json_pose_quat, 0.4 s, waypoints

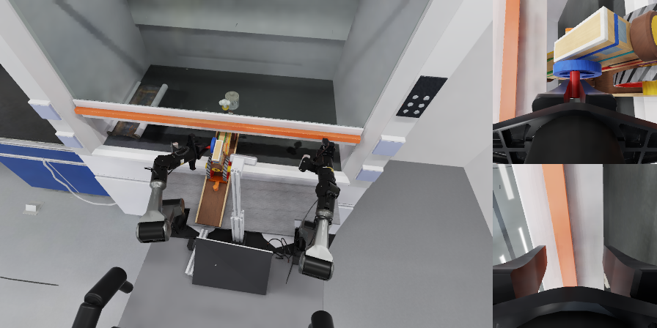R 264 -287 268, 99 6 -14, -14 9 -99, 57. L 232 198 198, 79 -52 -33, -38 1 -92, 12. Camera -461 -101 1108, 57 10 -82, 17 -98 1
{"right": {"position": [0.264, -0.287, 0.268], "rotation": [0.501, -0.522, 0.545, -0.425], "gripper": 0.057}, "left": {"position": [0.232, 0.198, 0.198], "rotation": [0.221, -0.459, 0.675, -0.533], "gripper": 0.012}}

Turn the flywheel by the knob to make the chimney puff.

{"right": {"position": [0.263, -0.287, 0.268], "rotation": [0.499, -0.526, 0.544, -0.423], "gripper": 0.056}, "left": {"position": [0.233, 0.197, 0.199], "rotation": [0.223, -0.458, 0.672, -0.538], "gripper": 0.008}}
